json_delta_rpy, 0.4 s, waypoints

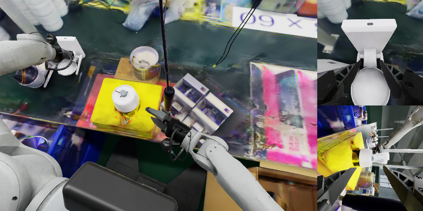R 308 81 185, 25 95 -19, 5 18 98, 81. L 467 622 78, 50 19 -85, 36 -93 0, 57. Camera 115 -32 818, 35 14 -93, 38 -92 0

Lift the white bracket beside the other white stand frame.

{"right": {"position": {"x": 0.0, "y": 0.0, "z": -0.2}, "rotation": {"roll": 0.0, "pitch": -0.1, "yaw": 0.0}, "grip": 1.00}, "left": {"position": {"x": 10.8, "y": 4.9, "z": -23.0}, "rotation": {"roll": 0.2, "pitch": 0.3, "yaw": -0.1}, "grip": 0.70}}
